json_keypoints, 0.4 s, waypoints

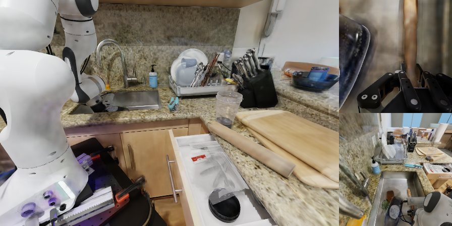R 305 390 22, 27 -19 -94, -56 -83 1, 26. Camera 40 -432 508, 62 63 -46, 71 -70 0
{"arm": {"points": [272.4, 413.2, 135.5, 317.8, 409.2, 22.1, 292.3, 371.2, 22.5]}}

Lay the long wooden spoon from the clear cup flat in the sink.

{"arm": {"points": [277.7, 416.9, 132.9, 316.7, 401.9, 19.9, 305.2, 385.5, 19.9]}}
